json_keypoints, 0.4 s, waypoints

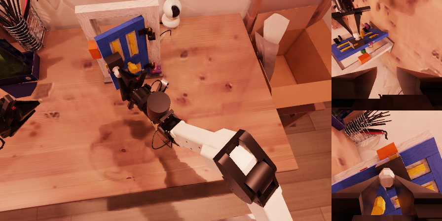R 541 75 186, 83 55 7, 18 -39 90, 24. L 435 302 242, 61 -50 -61, -16 68 -72, 36. Camera 152 -4 752, 40 -7 -91, -16 -99 0
{"right": {"points": [441.6, 9.2, 177.7, 537.5, 83.8, 166.7, 545.5, 66.5, 205.9]}, "left": {"points": [361.4, 362.4, 315.1, 430.6, 321.3, 221.9, 439.7, 283.5, 262.1]}}

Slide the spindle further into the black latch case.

{"right": {"points": [438.6, -47.4, 184.1, 514.3, 46.0, 178.1, 516.9, 43.1, 197.7]}, "left": {"points": [361.4, 362.5, 315.1, 430.6, 321.4, 221.7, 439.7, 283.4, 262.2]}}
